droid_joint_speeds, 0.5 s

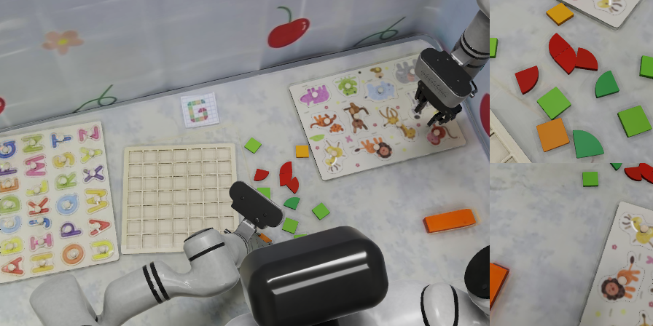R joints 52 68 -119 -34 -90 -92 59, 374 -380 132, -6 16 -98, 94 35 0, 30. L joints -39 -113 143 101 152 72 -208, 253 -24 16, 23 -34 -91, -82 -58 1, 23. Camera -47 97 1212, 36 -11 -93, -28 -96 0

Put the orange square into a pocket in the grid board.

[0.00, 0.00, 0.00, 0.00, 0.00, 0.00, 0.00, 0.53, -0.08, 0.05, -0.23, 0.09, -0.11, 0.26, -0.14, 0.70]
